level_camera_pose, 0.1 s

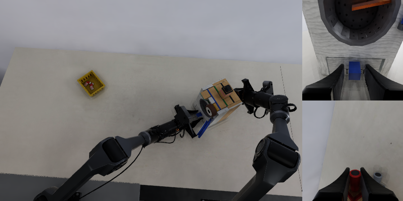R 396 885 413, -33 71 63, 33 71 -63, 17. L 219 937 317, 87 24 43, 45 -1 -89, 34. Camera 966, 0 92 39, 100 0 0
R599721353467571563533571437017 L555734329587524543545499411034

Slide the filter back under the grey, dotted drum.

R598721354467571563533571438000 L555734329587524543545499411036
